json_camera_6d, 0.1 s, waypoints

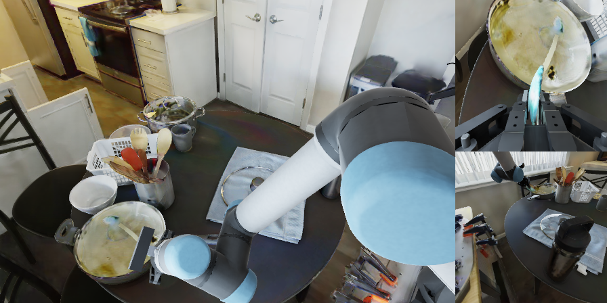R -190 281 753, -42 32 85, 21 -88 43, 11. Camera 825, -1 -77 -64
{"arm": {"position": [-0.190, 0.281, 0.753], "rotation": [-0.883, -0.361, -0.301, 0.210, -0.876, 0.433], "gripper": 0.011}}

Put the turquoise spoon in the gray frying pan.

{"arm": {"position": [-0.194, 0.286, 0.760], "rotation": [-0.876, -0.366, -0.314, 0.216, -0.879, 0.425], "gripper": 0.000}}
